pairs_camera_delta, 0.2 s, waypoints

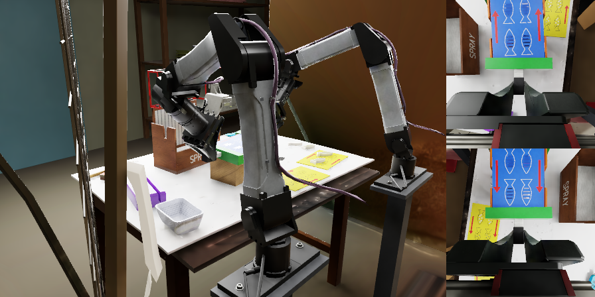R 129 -44 1161, -50 81 -31, -76 -24 60, 22. L -35 14 980, 49 46 74, 73 25 -64, 22. Camera 427, -1 -95 -31

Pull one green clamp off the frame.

R: position x=-1 y=-9 z=-9 rotation rx=-4.4 ry=+0.9 rz=+0.6 grip=-14 | L: position x=+3 y=-10 z=-2 rotation rx=+1.0 ry=+0.0 rz=-4.9 grip=-15
